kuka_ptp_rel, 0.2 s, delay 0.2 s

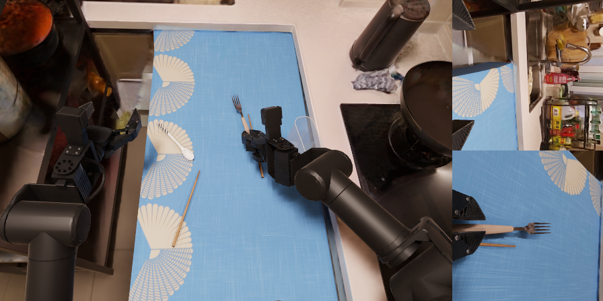R joints -36 -38 51 -88 -68 32 -25, 598 -149 45, 70 23 -68, 27 -96 -6, 16. L joints -2 9 0 -118 9 42 -6, 591 214 204, 95 -17 -27, -17 -99 3, 108. Camera 148 -1 843, 44 -8 -89, -3 -100 7

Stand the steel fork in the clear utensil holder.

R: PTP_REL {A1 1.94, A2 2.22, A3 -6.37, A4 -0.48, A5 -6.01, A6 -5.39, A7 -5.09}
R: GRIP(0.0)
